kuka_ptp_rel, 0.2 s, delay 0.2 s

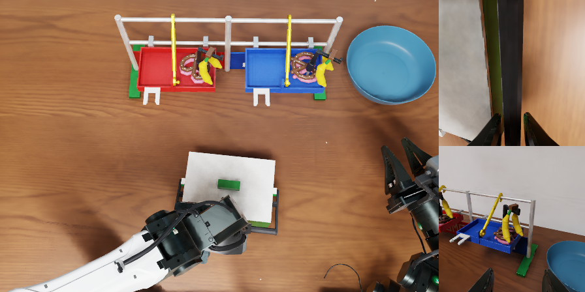R joints -31 31 12 16 -54 -2, 259 -253 238, 93 37 -4, 37 -93 0, 34. L joints -58 71 39 -46 -15 39, 159 82 75, 34 -4 -94, -93 10 -34, 16. Camera 28 32 901, 33 1 -94, 1 -100 -1

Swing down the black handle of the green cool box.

L: PTP_REL {A1 -0.06, A2 0.50, A3 -0.98, A4 1.51, A5 0.06, A6 0.02}
L: GRIP(15.8)
